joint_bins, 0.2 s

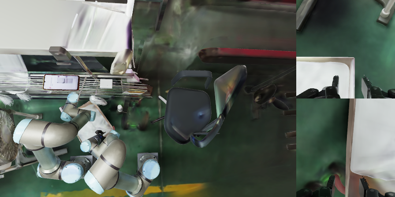R joints 141 -54 131 -161 -113 105, 230 89 259, 24 -31 -92, 78 62 0, 39. L joints 80 -57 126 -142 -73 47, 426 387 270, -21 34 -92, 86 52 0, 37. Camera 232 -97 1800, 20 -12 -97, -3 -99 11

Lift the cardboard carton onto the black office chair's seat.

134 142 121 127 123 137 112 126 141 124 121 132 129 112
